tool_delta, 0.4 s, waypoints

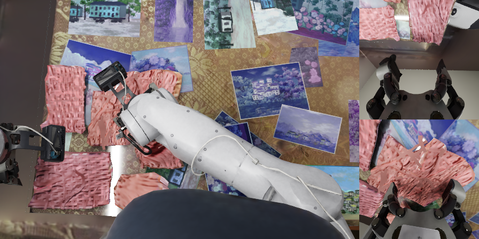R -106 1005 248, -23 92 31, 80 -1 60, 120. L -335 874 104, 0 100 0, 3 0 -100, 93. Camera 1029, 0 98 21, 100 0 0

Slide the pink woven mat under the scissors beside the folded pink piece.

R535502414500501500498 L500500500500500500501
